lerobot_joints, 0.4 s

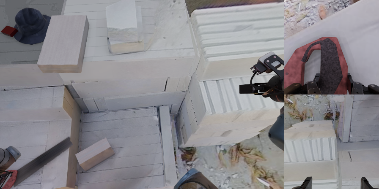R joints 44 -126 110 -95 -71 -41, 378 -385 926, 47 -2 -88, 2 100 -1, 88. L joints 139 -25 109 -173 -83 76, 228 812 201, -8 7 -99, 45 89 2, 51. Camera 69 1 1480, 47 -3 -88, -4 -100 2
{"right_j1.pos": 44.3, "right_j2.pos": -125.6, "right_j3.pos": 109.5, "right_j4.pos": -95.0, "right_j5.pos": -71.2, "right_j6.pos": -40.8, "right_grip.pos": 100, "left_j1.pos": 138.6, "left_j2.pos": -25.5, "left_j3.pos": 109.1, "left_j4.pos": -173.4, "left_j5.pos": -83.5, "left_j6.pos": 76.1, "left_grip.pos": 58}

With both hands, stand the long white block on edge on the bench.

{"right_j1.pos": 44.3, "right_j2.pos": -125.6, "right_j3.pos": 109.5, "right_j4.pos": -95.0, "right_j5.pos": -71.2, "right_j6.pos": -40.8, "right_grip.pos": 100, "left_j1.pos": 138.5, "left_j2.pos": -27.6, "left_j3.pos": 109.9, "left_j4.pos": -172.2, "left_j5.pos": -83.5, "left_j6.pos": 76.0, "left_grip.pos": 76}
